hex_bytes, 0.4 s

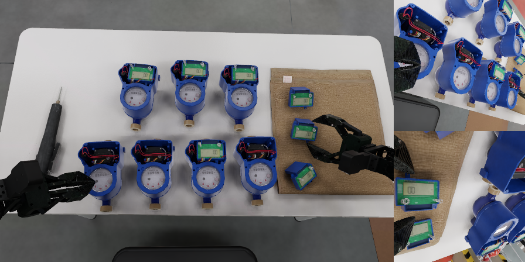R 356 920 318, -57 62 54, 9 -61 79, 68. L -231 810 144, 65 71 28, 40 0 -92, 0. Camera 958, 3 94 33, 100 -3 0

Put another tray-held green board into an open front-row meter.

7F480680B800800800464800800800800800800FFF
